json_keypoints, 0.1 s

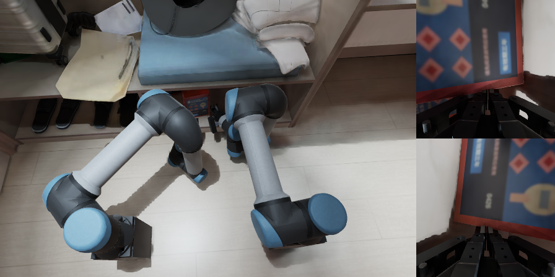R 666 -58 56, 82 37 -43, 40 17 90, 1. L 647 97 55, 90 1 -43, -43 0 -90, 1. Camera -108 -2 1175, 46 -2 -89, -6 -100 -1
{"right": {"points": [567.8, -102.7, 107.4, 662.2, -59.9, 46.0, 670.6, -56.2, 65.1]}, "left": {"points": [538.0, 95.5, 106.2, 642.1, 96.8, 45.6, 651.1, 96.8, 64.7]}}

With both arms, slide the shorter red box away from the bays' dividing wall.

{"right": {"points": [561.3, -113.2, 112.1, 657.5, -72.7, 52.0, 665.5, -69.5, 70.5]}, "left": {"points": [536.9, 81.9, 109.3, 641.2, 78.3, 49.2, 649.7, 78.0, 67.3]}}
